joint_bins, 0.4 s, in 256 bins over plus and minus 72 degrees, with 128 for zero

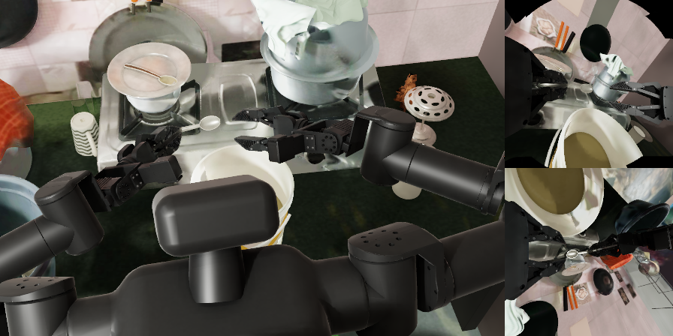R joints -60 -75 69 -124 -11 8 18, 513 -97 310, 58 70 -42, 57 1 82, 40. L joints -47 55 -63 -130 2 39 -2, 542 44 279, 79 -56 -27, -47 -26 -84, 10. Camera -350 14 1227, 63 -10 -77, -16 -99 0

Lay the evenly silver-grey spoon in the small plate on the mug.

128 128 128 128 128 128 128 95 119 116 122 134 120 130 116 0
